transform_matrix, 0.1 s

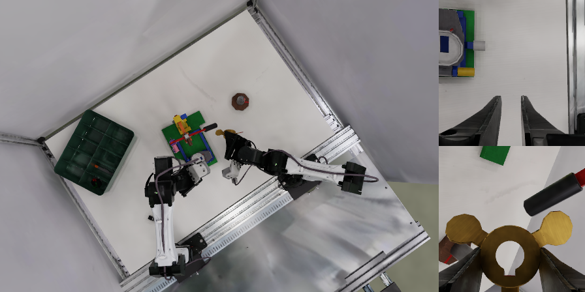R 289 -125 180, 67 38 -64, 55 32 77, 48. L 221 77 244, -22 -62 -76, -97 6 23, 15. Camera 205 -15 1425, 6 -4 -100, -56 -83 0
right matrix: -0.493 0.553 0.672 0.289 0.870 0.319 0.375 -0.125 -0.007 0.769 -0.639 0.180; gripper: 0.048
left matrix: 0.095 -0.971 -0.221 0.221 -0.785 0.063 -0.616 0.077 0.612 0.232 -0.756 0.244; gripper: 0.015

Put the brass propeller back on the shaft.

right matrix: -0.405 0.698 0.590 0.301 0.888 0.146 0.437 -0.141 0.219 0.701 -0.678 0.187; gripper: 0.004
left matrix: 0.093 -0.971 -0.219 0.221 -0.785 0.064 -0.617 0.077 0.613 0.229 -0.756 0.244; gripper: 0.016
